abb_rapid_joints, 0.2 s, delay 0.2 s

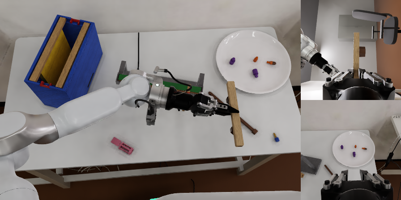R joints -58 -43 7 119 133 -21 8, 456 -414 378, 56 0 -83, 2 -100 1, 32. L joints -5 -66 63 -79 40 -44 -26, 395 -213 338, -25 -97 0, -1 0 -100, 14. Camera 108 26 1081, 40 -1 -91, -2 -100 0
T_ROB_R: MoveAbsJ [-58.4,-43.3,6.6,118.9,133.4,-21.0,7.8], vmax, fine, tool0;
T_ROB_R: g_MoveTo 31.8;
T_ROB_L: MoveAbsJ [-4.5,-65.9,62.7,-78.8,39.8,-44.4,-25.6], vmax, fine, tool0;
T_ROB_L: g_MoveTo 13.9;

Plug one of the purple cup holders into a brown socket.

T_ROB_R: MoveAbsJ [-56.7,-42.9,3.0,119.8,119.4,-15.5,2.8], vmax, fine, tool0;
T_ROB_R: g_MoveTo 37.4;
T_ROB_L: MoveAbsJ [-4.5,-65.9,62.7,-78.8,39.7,-44.3,-25.6], vmax, fine, tool0;
T_ROB_L: g_MoveTo 0.0;
